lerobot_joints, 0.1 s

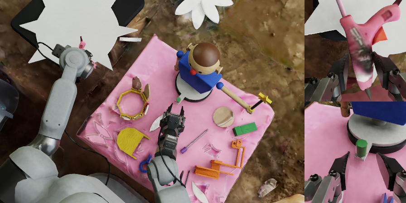R joints -57 76 -29 87 27 -12 32, 453 117 61, 79 35 -51, 40 -92 0, 41. L joints 66 -75 -55 -95 -91 15 -75, 368 526 49, 24 27 -93, 96 8 27, 34. Camera 158 -1 1275, 20 16 -97, 64 -77 0
{"right_j1.pos": -56.6, "right_j2.pos": 76.3, "right_j3.pos": -28.7, "right_j4.pos": 87.1, "right_j5.pos": 26.8, "right_j6.pos": -12.3, "right_j7.pos": 32.4, "right_grip.pos": 40, "left_j1.pos": 66.2, "left_j2.pos": -75.2, "left_j3.pos": -54.8, "left_j4.pos": -95.2, "left_j5.pos": -90.8, "left_j6.pos": 15.1, "left_j7.pos": -75.2, "left_grip.pos": 33}

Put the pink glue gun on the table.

{"right_j1.pos": -56.6, "right_j2.pos": 76.3, "right_j3.pos": -28.7, "right_j4.pos": 87.1, "right_j5.pos": 26.8, "right_j6.pos": -12.3, "right_j7.pos": 32.4, "right_grip.pos": 40, "left_j1.pos": 72.1, "left_j2.pos": -77.2, "left_j3.pos": -54.5, "left_j4.pos": -102.5, "left_j5.pos": -91.0, "left_j6.pos": 16.2, "left_j7.pos": -75.5, "left_grip.pos": 0}
